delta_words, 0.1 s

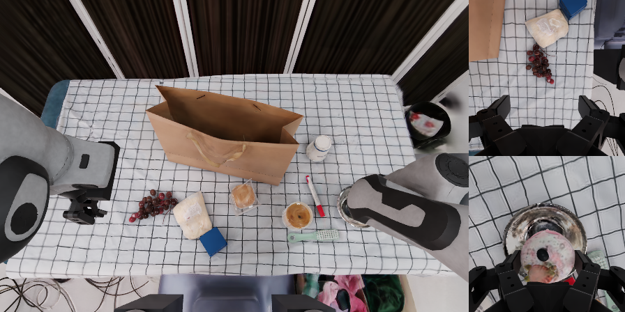R 390 750 151, -1 100 1, -34 1 -94, 66. L -268 520 133, 0 100 2, -2 2 -100, 85. Camera 842, 0 93 38, 100 0 0

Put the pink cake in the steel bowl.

R right 4 down 44 away 3 tipnear 1 ccw 1 close 15
